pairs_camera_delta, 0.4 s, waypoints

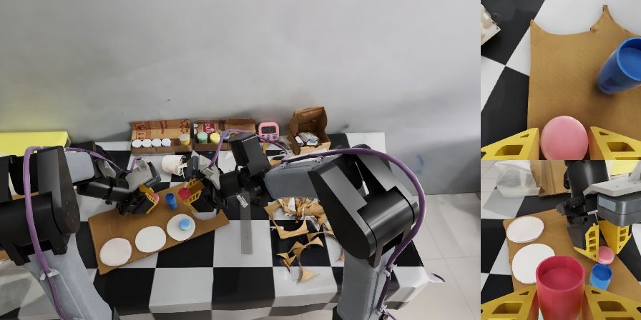R -122 87 725, -93 29 21, -8 -74 67, 23. L -241 102 832, 60 27 75, 43 69 -59, 29. Camera 723, 0 -66 -75

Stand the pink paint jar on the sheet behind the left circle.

R: grip=-15 | L: position x=+2 y=+3 z=-3 rotation rx=-1.2 ry=+0.6 rz=-0.6 grip=-13
